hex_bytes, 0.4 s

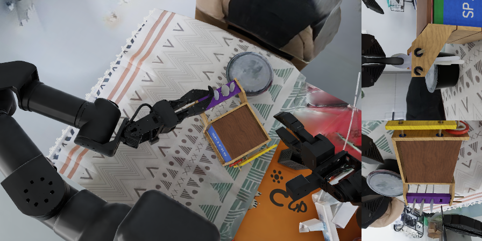R 290 796 167, -37 65 67, -31 -76 56, 56. L 76 790 244, 85 24 48, -49 0 87, 13. Camera 1035, 0 98 21, 100 0 0

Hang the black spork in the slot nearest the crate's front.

80080080080080080079B8777FF8268248257EEFFF
